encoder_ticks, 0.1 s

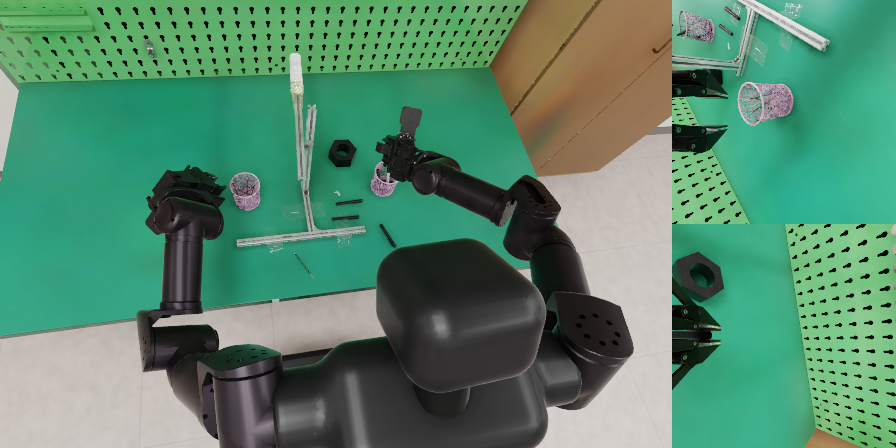R joints -63 -27 90 -63 -103 1 -47, 688 -204 205, 79 -16 -60, -22 -97 -3, 10. L joints -22 29 -9 -86 155 -40 66, 574 318 205, 49 -37 -79, 75 65 16, 29. Camera 7 184 1154, 40 -17 -90, -15 -98 11
1334,1739,3070,1332,879,2064,1515,10,1801,2375,1948,1066,3817,1587,2795,29

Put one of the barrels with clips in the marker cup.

1342,1758,3088,1393,925,2020,1554,0,1801,2375,1948,1066,3817,1587,2795,30
